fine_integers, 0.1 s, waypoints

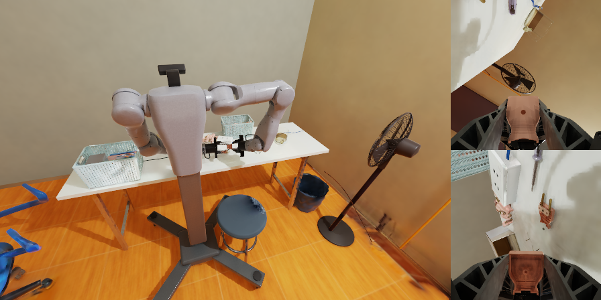R 205 -327 100, 76 45 -47, -56 10 -82, 33. L 211 -296 99, -17 -99 0, 56 -9 82, 33. Camera -785 19 783, 79 -24 -56, -28 -96 0
20493,-32653,9991,-15855,13565,-4052,3282,21075,-29632,9931,15617,3516,-6075,3336

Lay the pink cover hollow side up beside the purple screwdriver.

20520,-32564,10113,-15989,13512,-4020,2510,21075,-29641,9964,15549,3570,-6110,2628
